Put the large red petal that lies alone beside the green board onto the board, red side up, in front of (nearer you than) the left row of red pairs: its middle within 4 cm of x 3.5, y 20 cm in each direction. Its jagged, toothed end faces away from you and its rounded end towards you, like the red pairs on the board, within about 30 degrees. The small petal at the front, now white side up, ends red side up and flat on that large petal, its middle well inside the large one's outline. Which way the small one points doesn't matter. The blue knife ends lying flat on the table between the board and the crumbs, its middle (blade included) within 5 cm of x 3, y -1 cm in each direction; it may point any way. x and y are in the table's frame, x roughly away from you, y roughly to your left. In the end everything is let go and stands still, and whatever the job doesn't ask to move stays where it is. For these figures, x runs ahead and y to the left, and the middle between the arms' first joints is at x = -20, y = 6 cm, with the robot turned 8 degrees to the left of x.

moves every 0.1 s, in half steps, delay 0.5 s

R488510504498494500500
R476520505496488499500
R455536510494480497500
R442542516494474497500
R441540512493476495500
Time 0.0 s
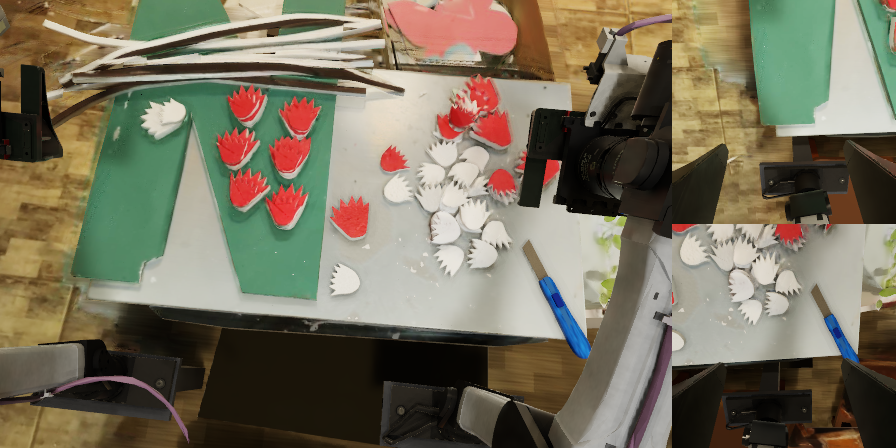C574 R566639303506589546599499489087 L403639317504590544600500490087

R445538510495476495500
R443540512495476495500
R443540512495476495500
R441542512495476495500
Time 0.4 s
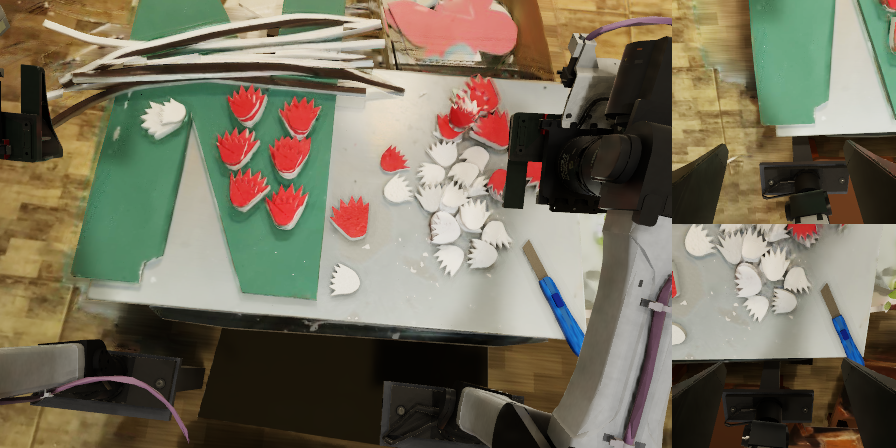C574 R559646305501591541600499499087 L403639317504590544600500490087

R439548514493476495500
R442550516491476493500
R442554516491476493500
R440554516491476493500
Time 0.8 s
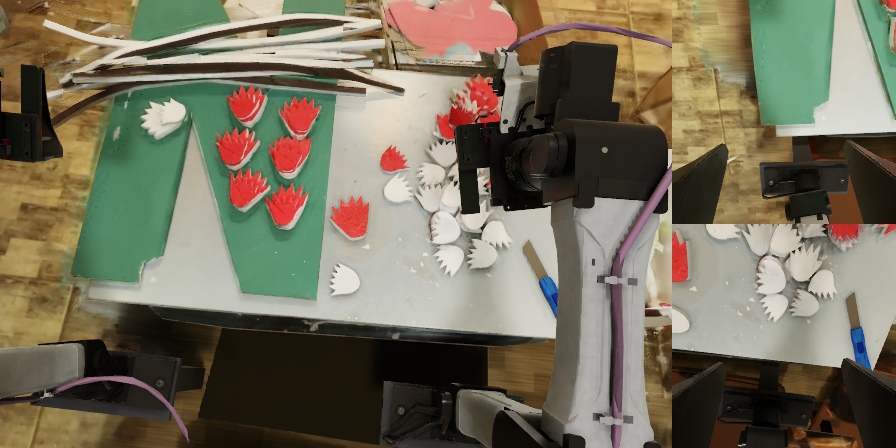C574 R548653306496593537599498514087 L403639317504590544600500490087

R442552516491476495500
R440552516491476495500
R440554516491474495500
R440554516491474495500
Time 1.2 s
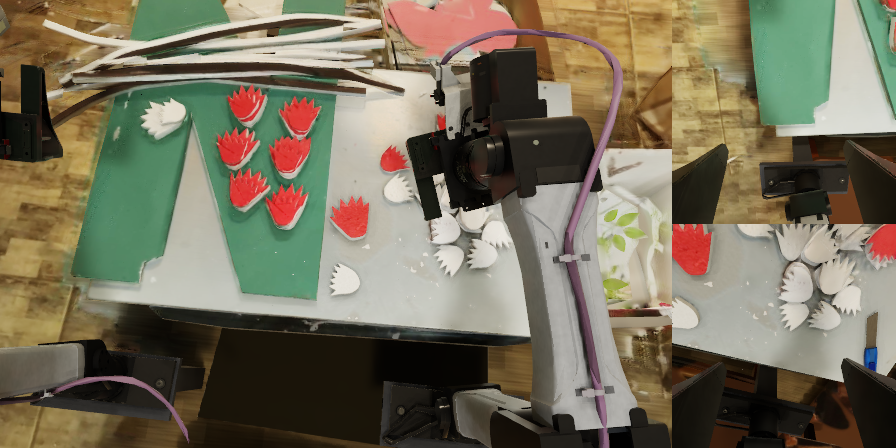C574 R538662309493595532596498529087 L403639317504590544600500490087

R440556516491474495500
R437556515491474495500
R437558515491472495500
R441558514494472497500
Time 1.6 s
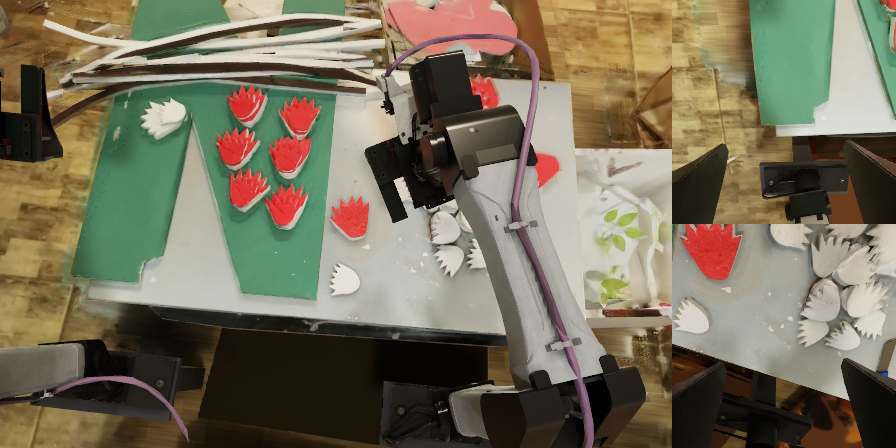C574 R527670311491596525591498542087 L403639317504590544600500490087

R450554515494476499500
R457546512496480499500
R463540511496482499500
R469528508498486500500
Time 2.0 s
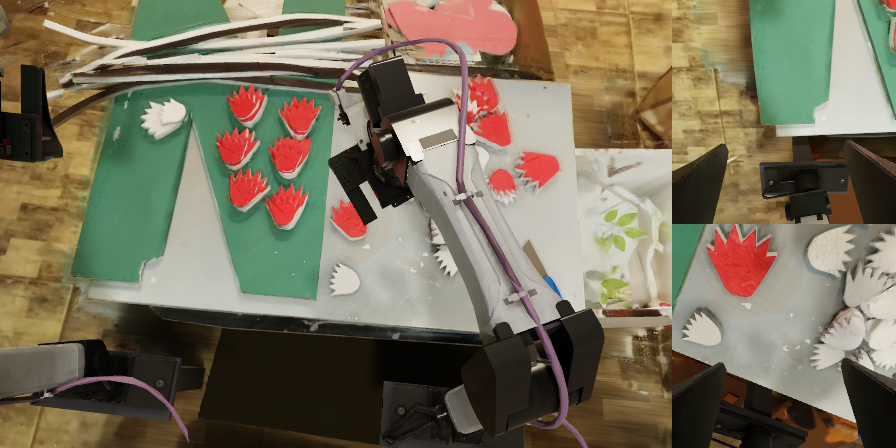C574 R517680313490598518584499554087 L403639317504590544600500490087

R477524509500488502500
R481520509501492504500
R484522504498492502500
R486526498496492503500
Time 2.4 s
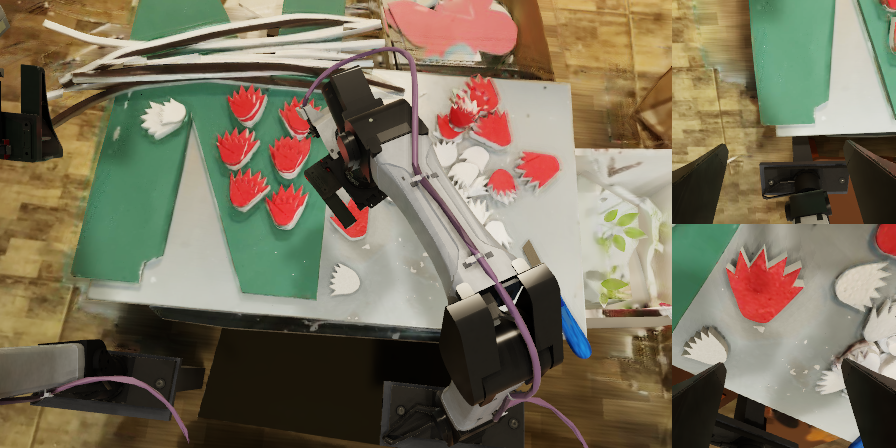C574 R511689315491599513578499562087 L403639317504590544600500490087

R486526498496492503500
R486520498498494502500
R488520498
R490522497
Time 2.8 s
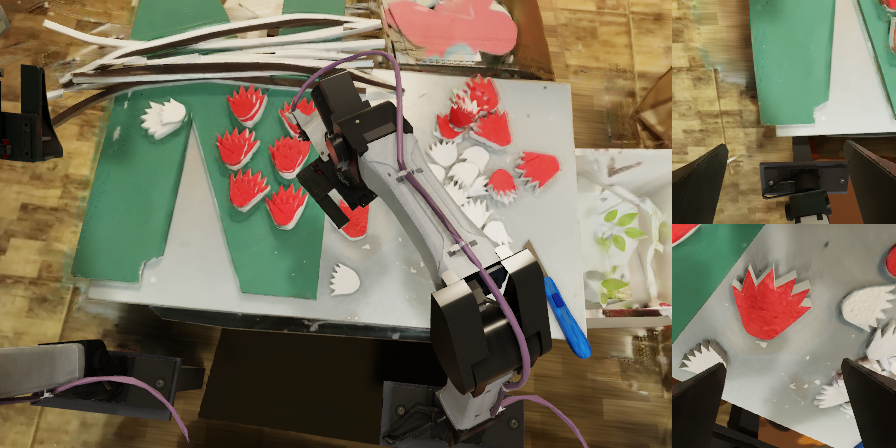C574 R509692316491599513576499565087 L403639317504590544600500490087

R492518497
R492512497
R490508497
R490508497
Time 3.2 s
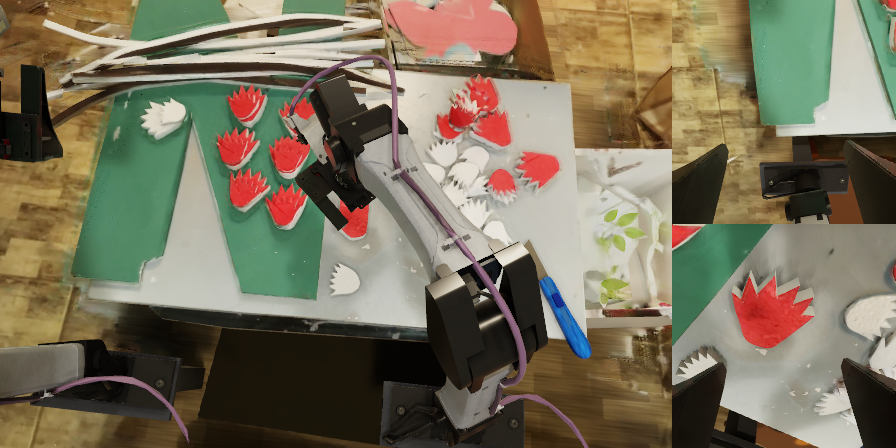C574 R508694316490599513575499566087 L403639317504590544600500490087

R490508499
R490508499
R490508499
R490508499
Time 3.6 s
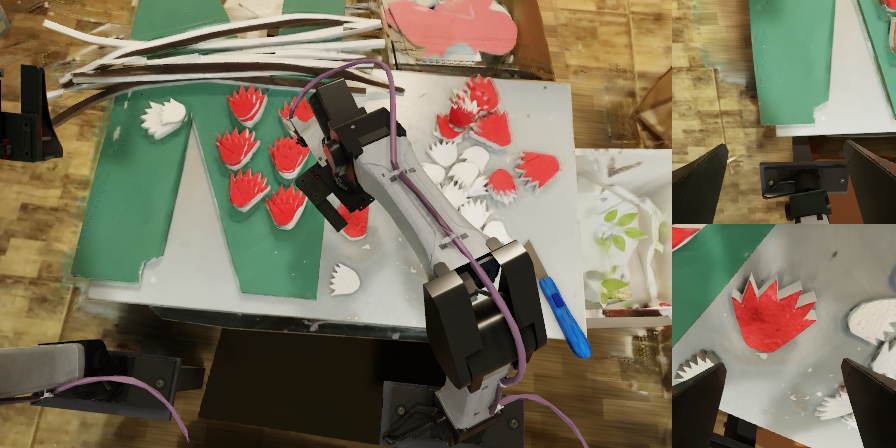C574 R508696316490599512575499566087 L403639317504590544600500490087

R490508499
R492506497
R495504497
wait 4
R496512503
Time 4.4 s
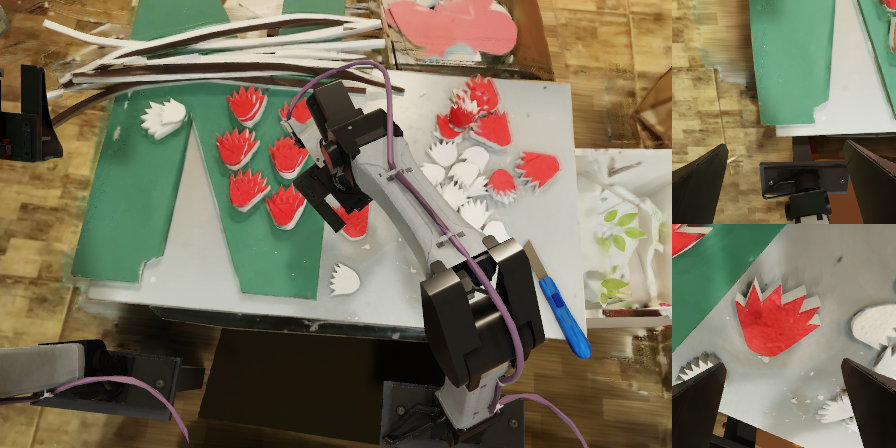C574 R507697316490599512574500567087 L403639317504590544600500490087

R494524503
R496536501
R497540496
R497536496
R498524498
R500518498
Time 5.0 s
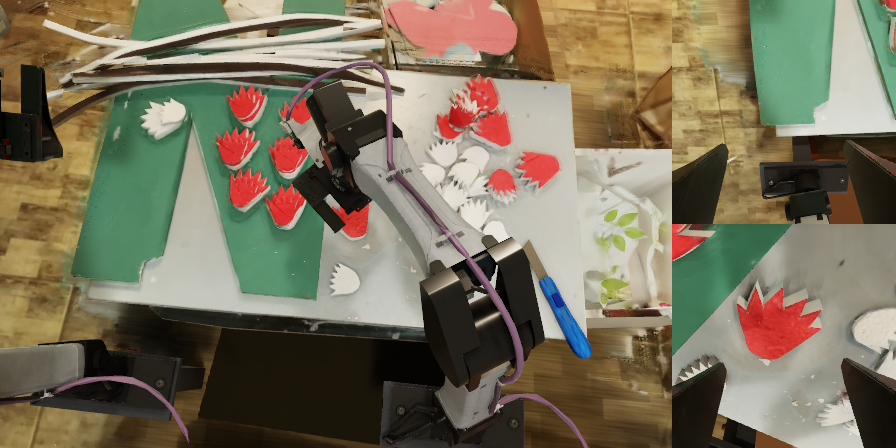C574 R507698317489599513574500567087 L403639317504590544600500490087

R500516498
R500518498
R500520498
R500516498
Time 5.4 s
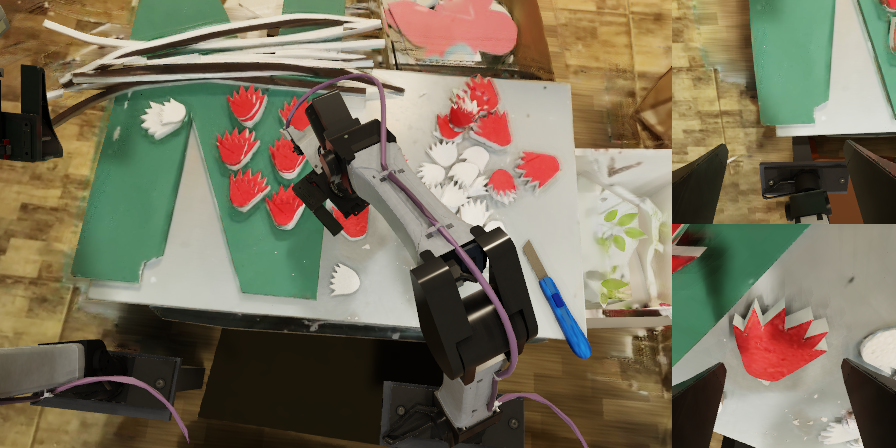C574 R506704317489599512574500568087 L403639317504590544600500490087

R500514498
R500512498
R500508498
R500506498
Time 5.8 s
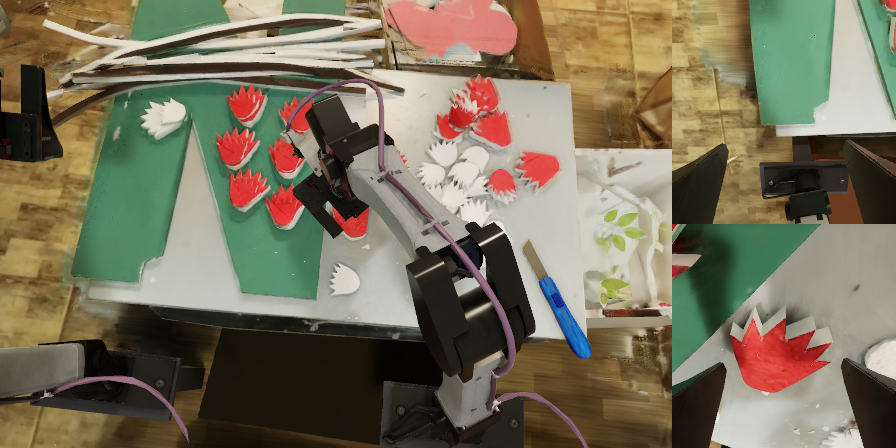C574 R506707317489599512574500568087 L403639317504590544600500490087

hold
hold
hold
hold
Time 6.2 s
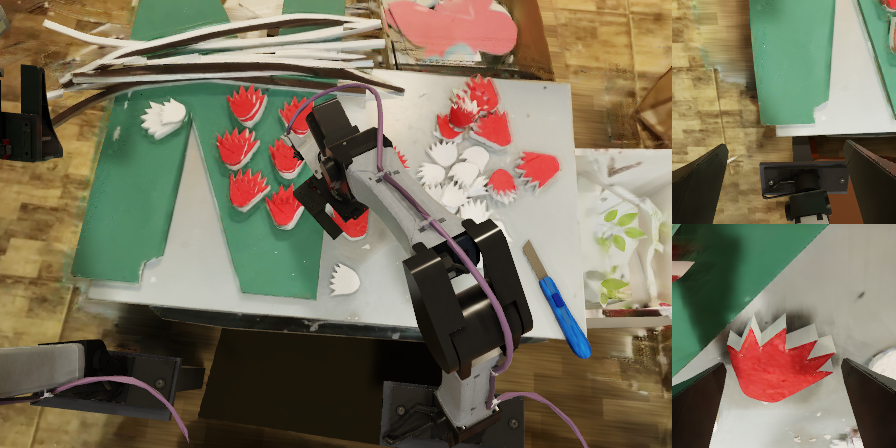C574 R506709316489599512574500568087 L403639317504590544600500490087

R500500500498500500494
R500500500500500500494
R500498500500500500488
R500498500500500500488
R500498500500500500488
R500498500500500500488
R500496500500502500488
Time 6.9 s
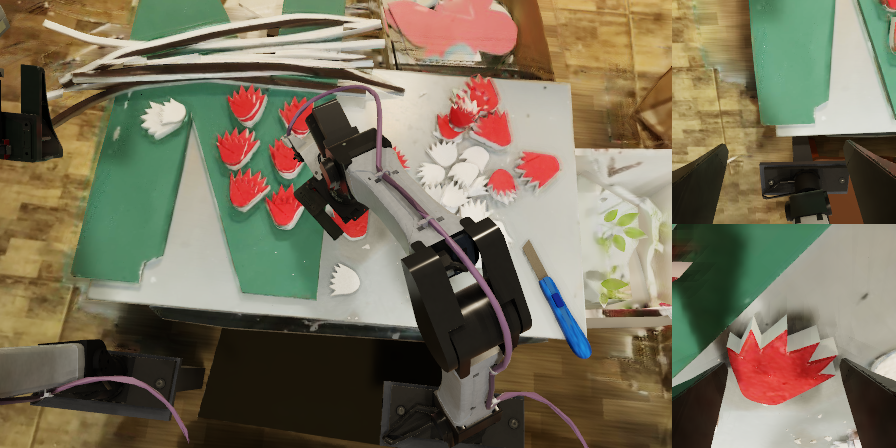C574 R506710316489599511574500568082 L403639317504590544600500490087

R500496500500502500488
R500496502500500500494
R500498500500500500494
R500496502500500500494
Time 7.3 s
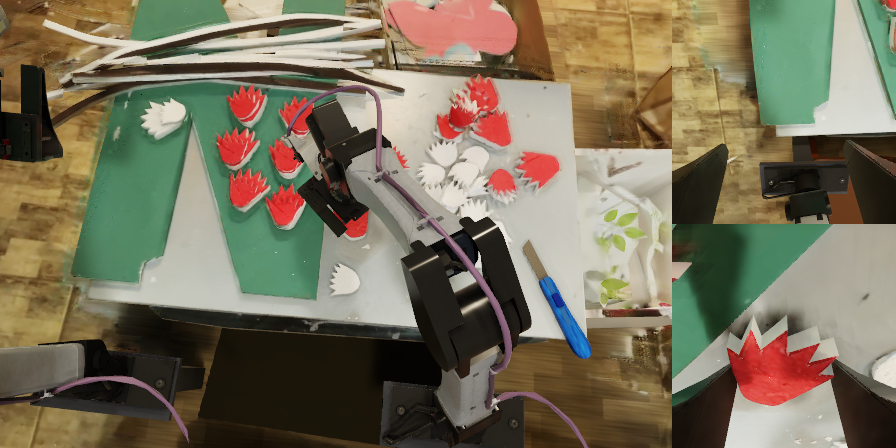C574 R506710316489599511574500568065 L403639317504590544600500490087

R500496500500500500504
hold
hold
hold
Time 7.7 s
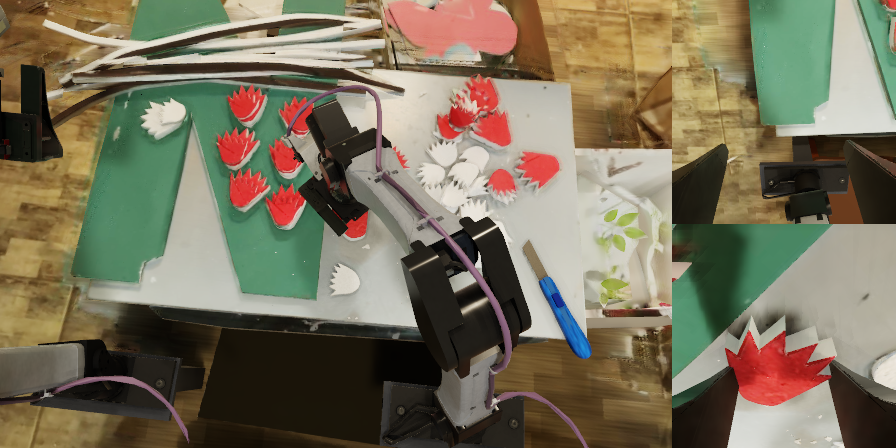C574 R506710316489599511574500568065 L403639317504590544600500490087

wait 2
R500496502
R500490502
R498482502
R498448502
R495412507
R481390497511506505500
R473380479515510508500
R456404462517520508500
R444432459517528506500
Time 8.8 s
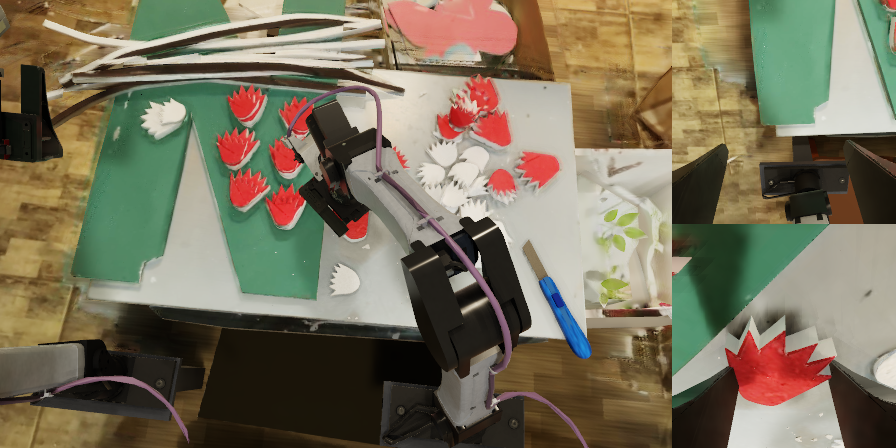C574 R508709314491599507574502568065 L403639317504590544600500490087

R441458452512536502500
R465476464508532501500
R464480473508536499500
R453480478508538499500
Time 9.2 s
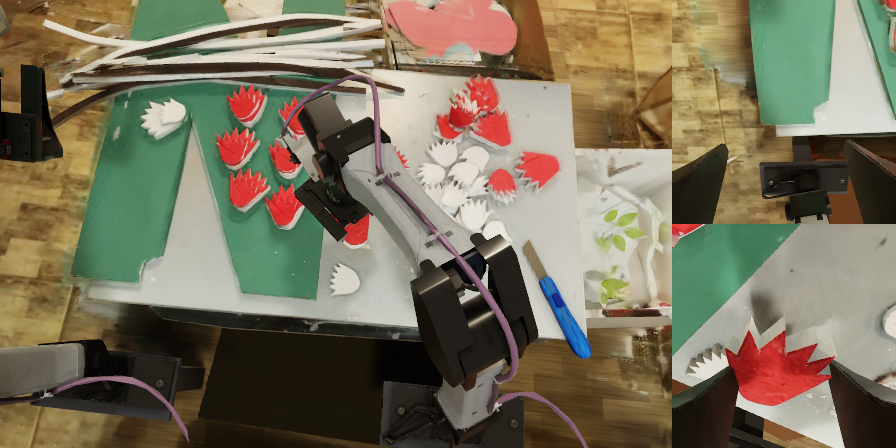C574 R504696308491599506574502567065 L403639317504590544600500490087

R434480477508540499500
R442480490510534501500
R437486513510538501500
R433490525508544499500
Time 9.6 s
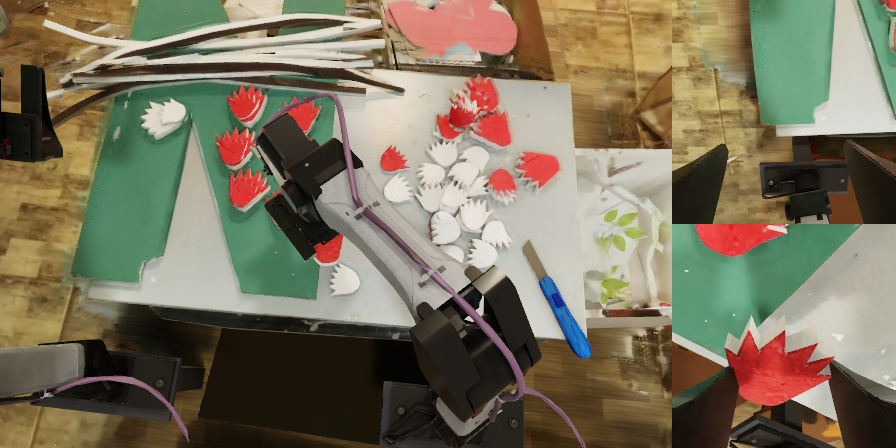C574 R494693301491599509581503558065 L403639317504590544600500490087

R429492530508544499500
R426496532508544499500
R422498535510546499500
R426500536510544499500
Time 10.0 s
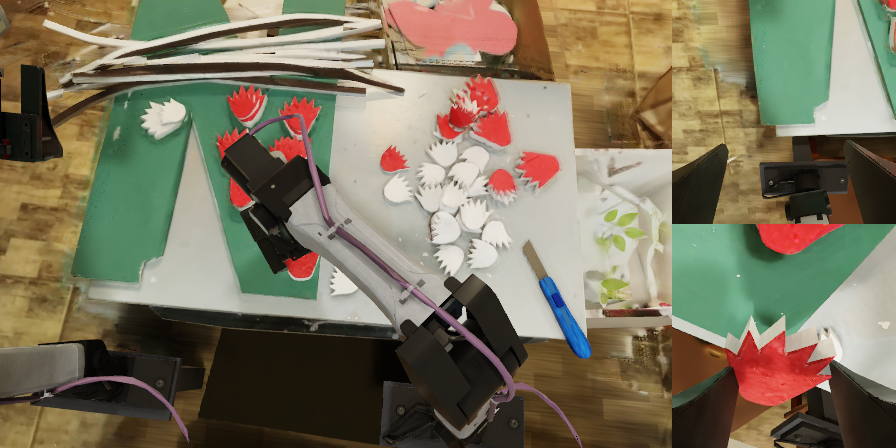C574 R484692295492599510588502547065 L403639317504590544600500490087

R442514532510540499500
R456522530510534499500
R467524527510530499500
R477514525510522499500
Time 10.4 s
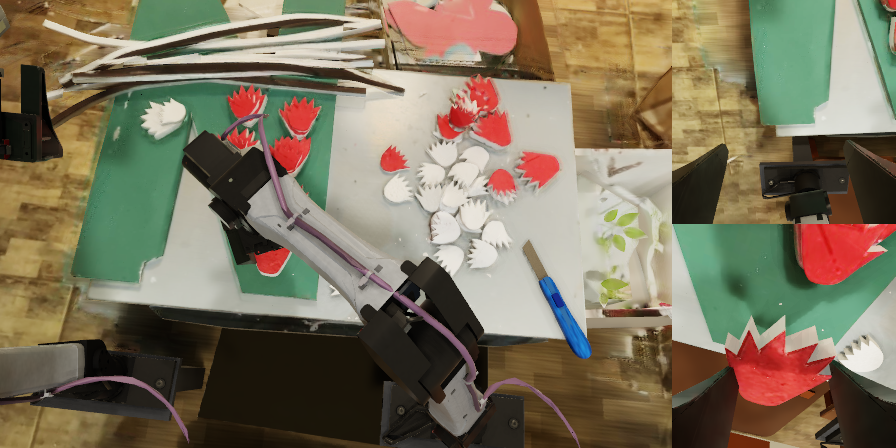C574 R471692298496599511595501530065 L403639317504590544600500490087

R487512522510516501500
R491510523510510501500
R497514521510508501500
R502520516508506497500
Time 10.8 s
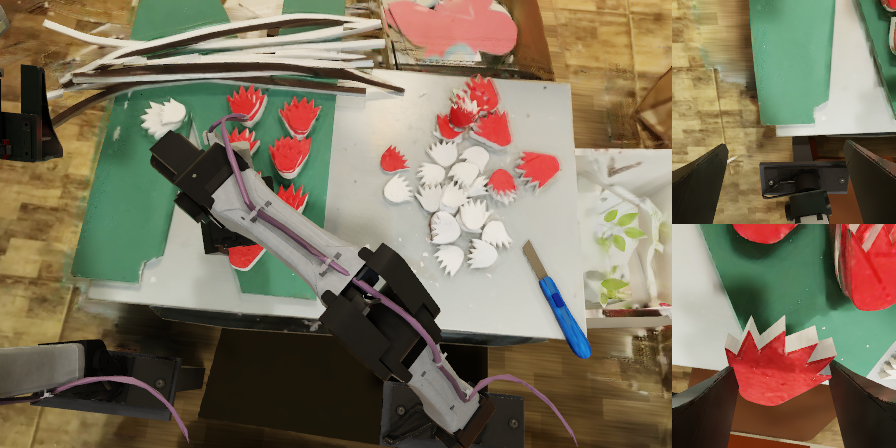C574 R463697300499599512599499515065 L403639317504590544600500490087

R508526511505504495500
R510522511505504493500
R510522511505504493500
R508524511505504495500
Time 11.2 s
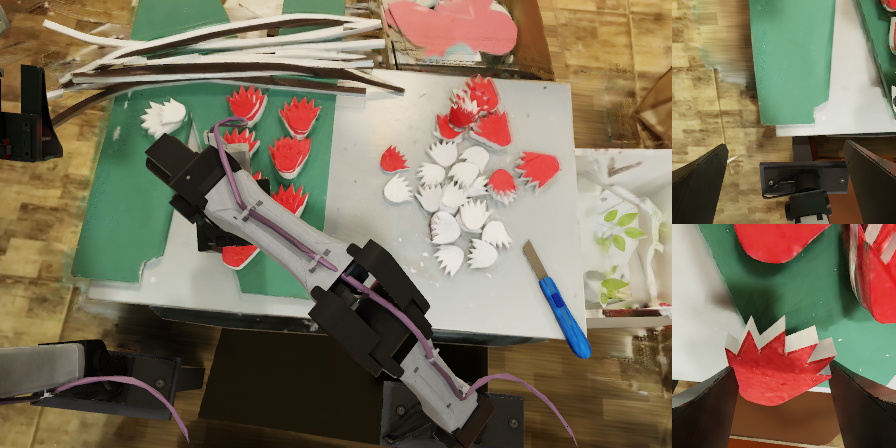C574 R460699301497599513599501511065 L403639317504590544600500490087

R508522511505504495500
R511518509505504493500
R509512509505504493500
R508510511505504495500
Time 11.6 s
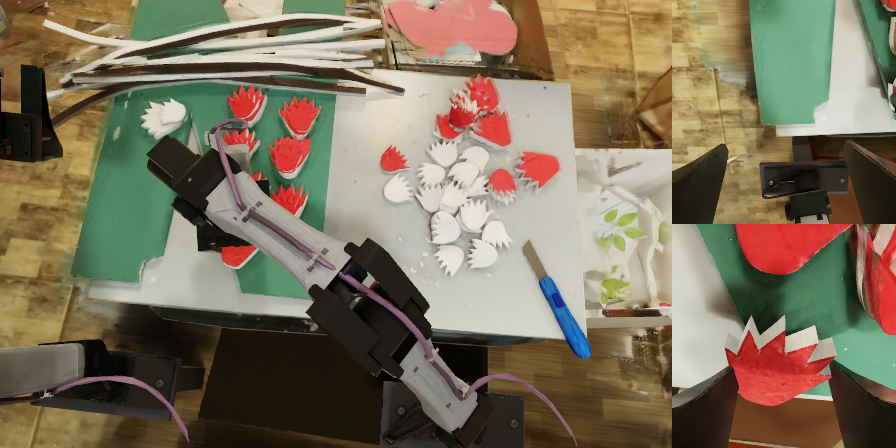C574 R460701301497599513599501511065 L403639317504590544600500490087

R508510511505504495500
R508510511505504495500
R508510511505504495500
R508510511505504495500
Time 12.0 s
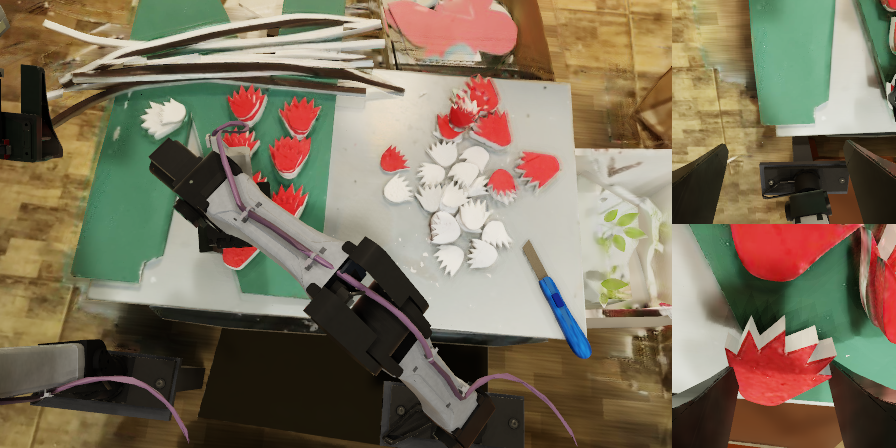C574 R460702301497599513599501511065 L403639317504590544600500490087

R507508509503504495500
R507506505
R505502503
R503500504
R503500504
R503500504
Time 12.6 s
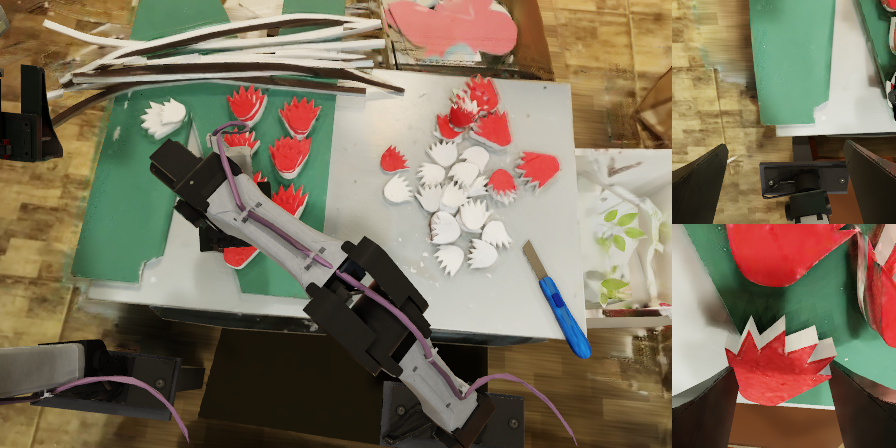C574 R461703302499599515600500510065 L403639317504590544600500490087

R503498504
R501498504
R501498504
R501498504
R501498504
R501498504
hold
R501502504
R500508502
R500510502
R502512500
R504510499500500498518
R504508499500500498518
R504504499500500498512
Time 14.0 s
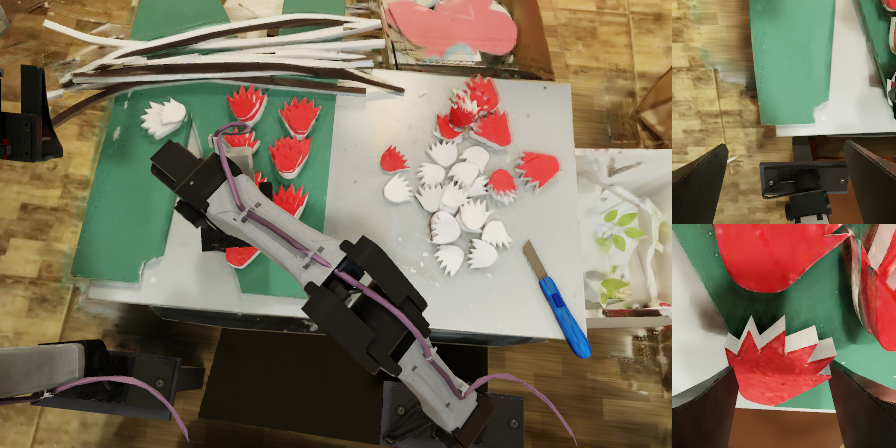C574 R461704303499599516600499509065 L403639317504590544600500490087

R504504499
R502504500
R502504498
R502492498
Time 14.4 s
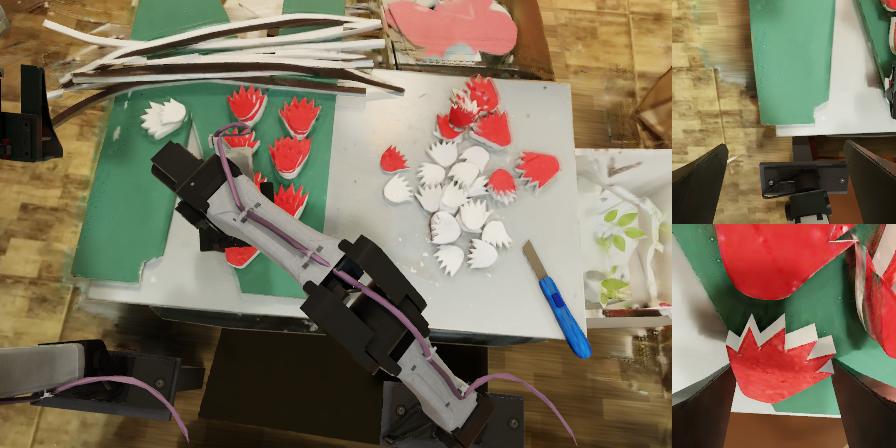C574 R461705303499599516600499509082 L403639317504590544600500490087

R502480500
R502446500
R495410505
R493412509505492507500
R499432508505486509500
R524456495503470504500
R539458487501456506500
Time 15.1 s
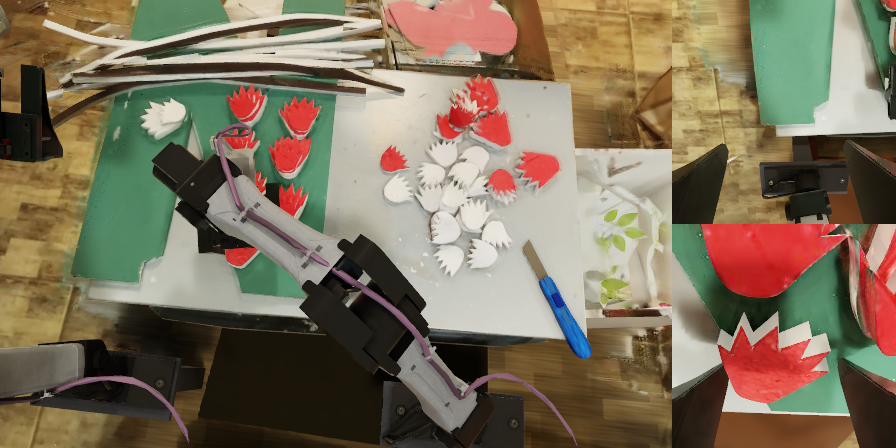C574 R463704301503599513600496509082 L403639317504590544600500490087

R552458481501446506500
R556454482499442508500
R558456482499440508494
R556462480497438508494
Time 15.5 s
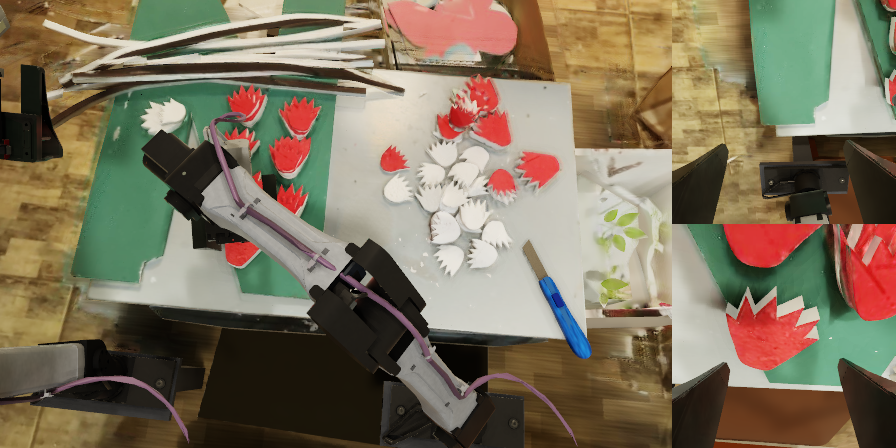C574 R463697301503599513599495513082 L403639317504590544600500490087

R554466480497438508491
R554468479497438508494
R554468479497438508495
R554468479497436508500
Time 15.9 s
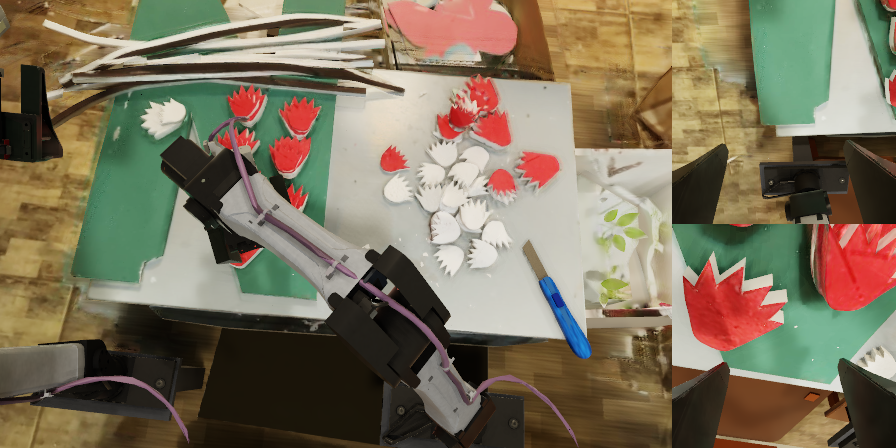C574 R472696298501599512593494537080 L403639317504590544600500490087

R552470481497436510500
R552472481497436510500
R550474481497438510500
R550476479497438510500
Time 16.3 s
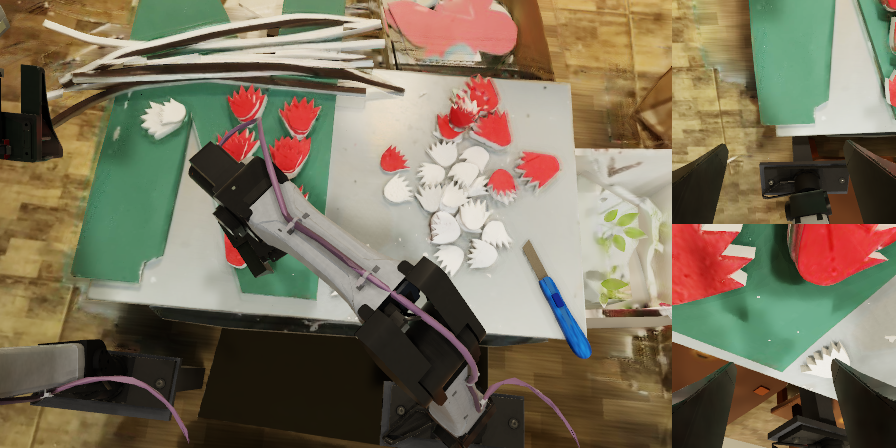C574 R483695295500600509579495561070 L403639317504590544600500490087

R528478486499454510500
R523486489500456512500
R521496489499460510500
R524498487497462510500
